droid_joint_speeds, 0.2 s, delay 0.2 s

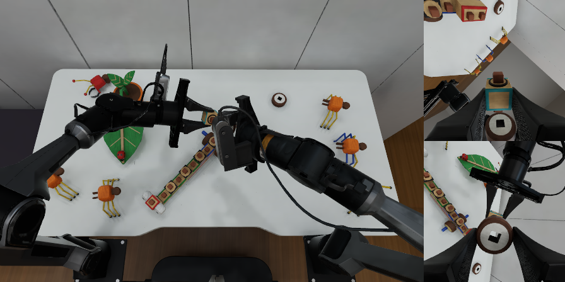R joints 48 70 -59 -14 32 -54, 251 -41 314, 58 54 -61, 65 15 75, 51. L joints -21 95 -61 -79 52 -24, 304 2 265, 9 -92 -39, 70 -22 68, 31. Camera -1 -1 854, 38 -1 -93, -2 -100 1

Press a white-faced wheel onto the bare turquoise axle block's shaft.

[-0.03, 0.05, 0.07, 0.06, -0.12, -0.10, 0.90, -0.03, -0.01, 0.00, 0.00, -0.03, -0.02, 1.00]
